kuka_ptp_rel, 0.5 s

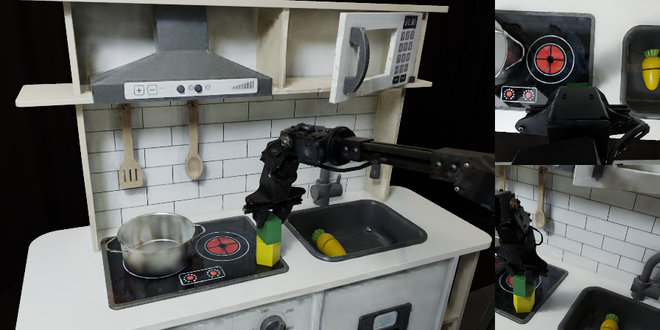R joints 12 -7 16 -8 60 15, 323 47 83, 38 0 -93, -2 -100 -1, 26. Camera -183 337 398, 84 -41 -36, -43 -90 3

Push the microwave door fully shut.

PTP_REL {A1 0.20, A2 -0.52, A3 0.33, A4 -0.45, A5 0.18, A6 1.48}
GRIP(46.8)
